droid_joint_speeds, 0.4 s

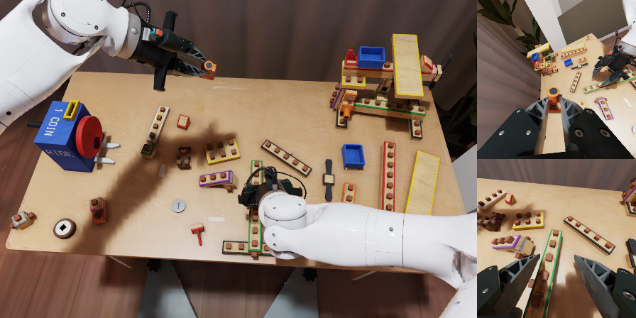R joints -15 -45 -25 -114 106 -2 -56, 442 -88 69, 66 13 -74, 20 -98 0, 59. L joints 1 -50 -7 -68 -36 3 -61, 578 59 332, 24 -73 -64, -89 10 -44, 14. Camera 105 -46 829, 47 3 -88, 7 -100 0

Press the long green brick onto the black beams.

[-0.16, -0.12, 0.10, -0.06, 0.01, -0.17, -0.36, 0.27, 0.00, 0.00, 0.00, 0.00, 0.00, 0.00, 0.00, 1.00]
